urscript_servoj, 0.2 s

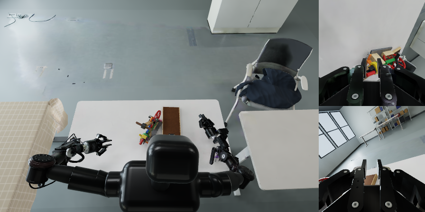R joints 17 -34 45 61 -86 -23 31, 496 -297 170, 93 37 0, 32 -80 -50, 24. L joints -106 83 68 -99 -17 -37 2, 291 320 163, 45 -59 -67, 82 -1 57, 24. Camera -134 13 1267, 54 -1 -84, 1 -100 2
servoj([0.3006, -0.5899, 0.7889, 1.0723, -1.4950, -0.4059, 0.5330]) # right
rq_move(187) # right
servoj([-1.8503, 1.4457, 1.1890, -1.7230, -0.2934, -0.6428, 0.0320]) # left
rq_move(186) # left

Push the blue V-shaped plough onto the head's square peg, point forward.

rq_move(189) # right
servoj([-1.7790, 1.5401, 1.2587, -1.6987, -0.4508, -0.6803, 0.0326]) # left
rq_move(185) # left
